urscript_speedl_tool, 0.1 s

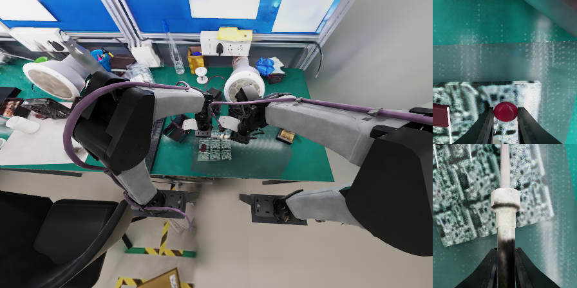R 68 494 219, -30 95 6, 26 3 96, 14. L -68 546 257, -6 100 -1, 5 2 100, 20. Camera 563, -2 94 35, 100 2 0

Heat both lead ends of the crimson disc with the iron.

speedl(in_tool([-0.060, 0.005, -0.075, -0.17, -0.02, 0.56]), a=5) # right
rq_move(255) # right
speedl(in_tool([-0.001, 0.009, -0.002, -0.03, -0.02, 0.00]), a=5) # left
rq_move(147) # left
